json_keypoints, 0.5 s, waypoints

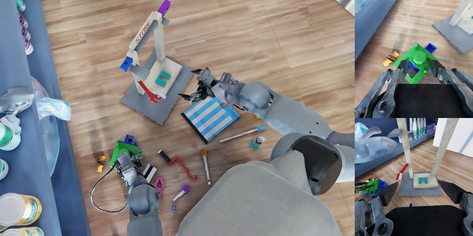R 426 -318 243, 80 24 -55, 27 -96 -3, 101. L 430 23 82, 68 -20 -71, -28 -96 0, 49. Camera 116 44 1433, 19 -20 -96, -72 -69 0
{"right": {"points": [330.0, -346.2, 308.8, 409.8, -259.2, 244.4, 442.4, -376.1, 241.2]}, "left": {"points": [348.7, 47.0, 167.4, 420.2, -10.0, 82.4, 439.6, 56.1, 82.4]}}

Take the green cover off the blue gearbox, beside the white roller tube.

{"left": {"points": [358.8, 42.1, 156.7, 430.3, -14.8, 71.8, 449.5, 50.0, 71.5]}}
